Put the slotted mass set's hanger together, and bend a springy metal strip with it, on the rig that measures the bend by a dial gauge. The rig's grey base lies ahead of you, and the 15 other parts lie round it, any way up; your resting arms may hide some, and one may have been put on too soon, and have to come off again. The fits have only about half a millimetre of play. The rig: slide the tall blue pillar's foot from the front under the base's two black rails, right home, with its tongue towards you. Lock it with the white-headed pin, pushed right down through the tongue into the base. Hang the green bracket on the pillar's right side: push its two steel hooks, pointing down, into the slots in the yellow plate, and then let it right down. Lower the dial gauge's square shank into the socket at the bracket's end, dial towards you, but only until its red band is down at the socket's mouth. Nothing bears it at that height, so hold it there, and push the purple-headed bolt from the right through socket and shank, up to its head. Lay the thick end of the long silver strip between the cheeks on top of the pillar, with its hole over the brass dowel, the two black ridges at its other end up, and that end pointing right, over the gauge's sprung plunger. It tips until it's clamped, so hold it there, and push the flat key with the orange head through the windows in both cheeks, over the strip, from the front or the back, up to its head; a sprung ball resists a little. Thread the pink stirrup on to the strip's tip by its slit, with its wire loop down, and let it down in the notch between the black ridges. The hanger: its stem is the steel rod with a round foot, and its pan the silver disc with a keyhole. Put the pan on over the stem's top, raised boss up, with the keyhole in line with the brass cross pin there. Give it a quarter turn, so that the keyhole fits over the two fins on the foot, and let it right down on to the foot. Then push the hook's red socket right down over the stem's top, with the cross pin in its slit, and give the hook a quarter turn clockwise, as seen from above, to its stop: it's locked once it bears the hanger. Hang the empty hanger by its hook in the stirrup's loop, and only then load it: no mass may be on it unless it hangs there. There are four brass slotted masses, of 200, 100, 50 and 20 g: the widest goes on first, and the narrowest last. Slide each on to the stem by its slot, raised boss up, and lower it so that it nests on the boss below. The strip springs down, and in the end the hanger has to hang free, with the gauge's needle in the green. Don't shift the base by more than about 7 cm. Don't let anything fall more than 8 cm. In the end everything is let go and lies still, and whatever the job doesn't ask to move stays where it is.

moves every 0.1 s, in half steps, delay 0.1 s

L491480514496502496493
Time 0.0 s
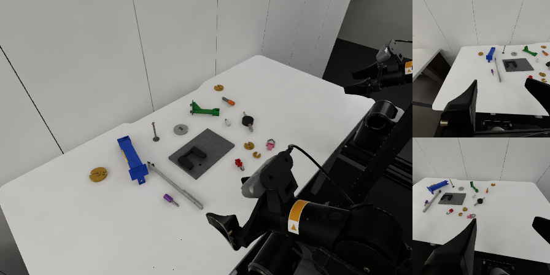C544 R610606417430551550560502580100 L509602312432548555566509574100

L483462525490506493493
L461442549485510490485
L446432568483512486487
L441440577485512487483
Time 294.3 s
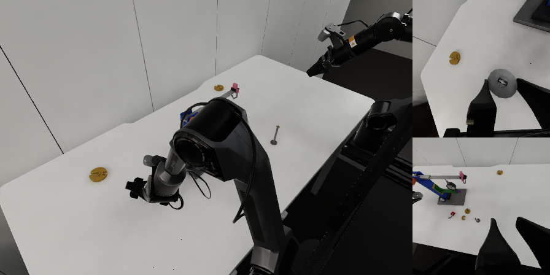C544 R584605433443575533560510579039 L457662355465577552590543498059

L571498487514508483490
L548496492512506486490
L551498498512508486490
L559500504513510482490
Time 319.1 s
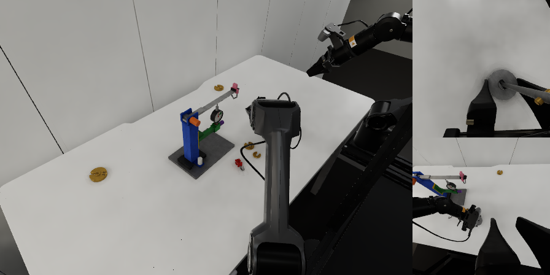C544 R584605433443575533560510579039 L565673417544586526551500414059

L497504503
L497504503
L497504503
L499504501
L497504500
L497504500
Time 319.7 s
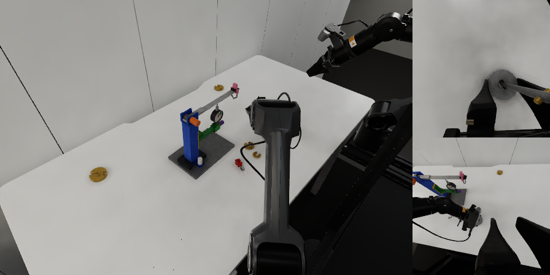C544 R584605433443575533560510579039 L565673418543586527552501414059

L499504499
hold
hold
L499504499
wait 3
L499502499500500500504
L500500500
L500500500500500500508
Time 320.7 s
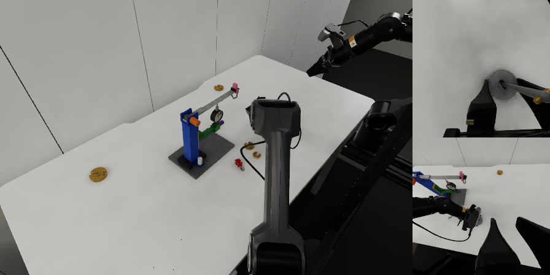C544 R584605433443575533560510579039 L565673418543586528552501414059

hold
L500500500500500500514
L500498500
L501498496499502499496
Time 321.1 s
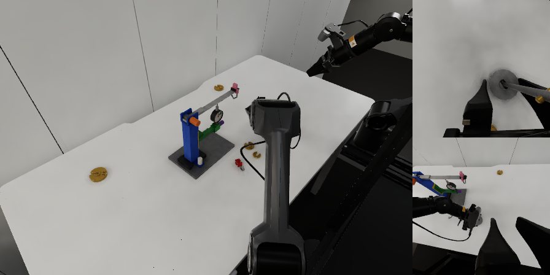C544 R584605433443575533560510579039 L564673419542586530553503415072

L503500492496502499489
L503500492
L503498494
L501498496500502500507
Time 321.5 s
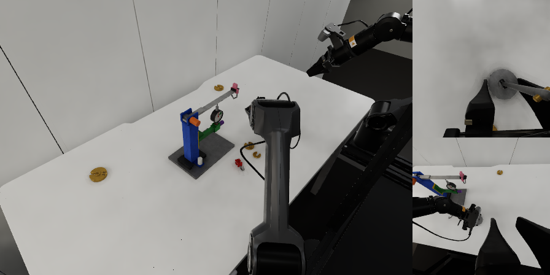C544 R584605433443575533560510579039 L564673418543586529553502415061

L501498496500502500507
L495486491
L489474488
L485462487
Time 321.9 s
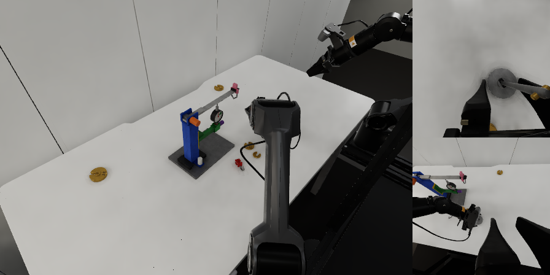C544 R584605433443575533560510579039 L564673417543586527552501415068

L480450491
L487452501
L493462507
L500474508
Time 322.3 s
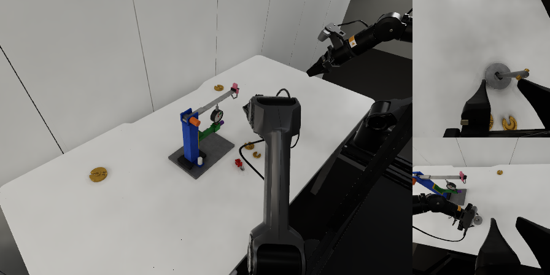C544 R584605433443575533560510579039 L562669414543587526551501414068

L500478508
L501478510
L501476510
L501478510
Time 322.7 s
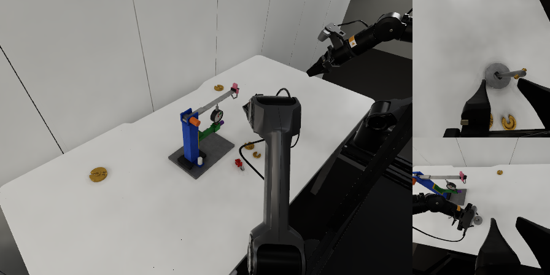C544 R584605433443575533560510579039 L562668414543586527551501414068

L500486508
L500492506
L500494506
L500496503
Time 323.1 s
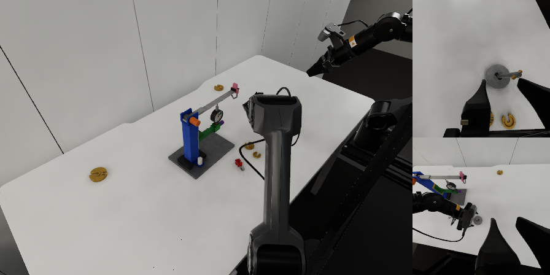C544 R584605433443575533560510579039 L562667415543586527551502414068

L500496503
hold
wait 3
R490512490507488493494 L488488484500488500500
R479524481512476486494 L474476470501478499500
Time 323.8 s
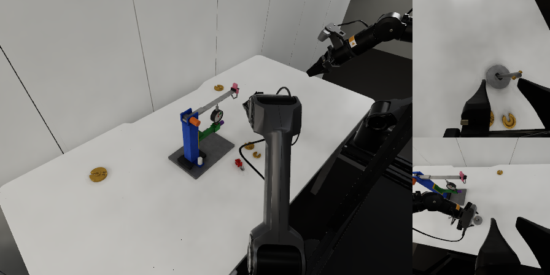C544 R584605432443575533559510580037 L561666414543586528552501414068

R474530478516470482500 L460466455503468497500
R474534478515468480500 L449460452504462499500
R479532484512476483500 L457468461506468500500
R481532483512476483500 L457468461506468500500
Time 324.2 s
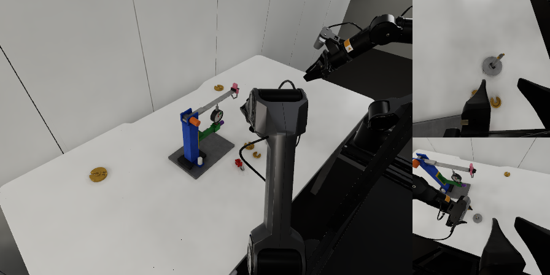C544 R579608428443577530545499589034 L555658407539585536566502425068

R478534483513472482500 L454466455504464499500
R482532484513476485500 L458472460503468500500
R481532483513474485500 L456470457503468500500
R479532481514472483500 L453470451503464500500
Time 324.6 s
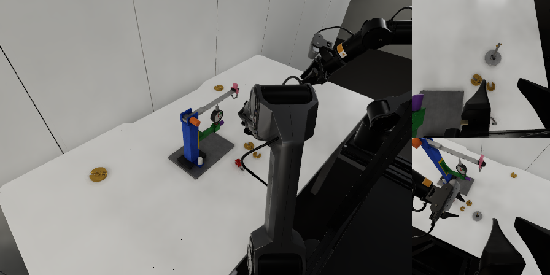C544 R576611426445579527532490594034 L549652400533584544577503437068

R481530483513474485500 L457474455503468500500
R481530483514474483500 L454472455503466500500
R476532481516470482500 L450468451503464500500
R479528484513474485500 L456474454500468500500
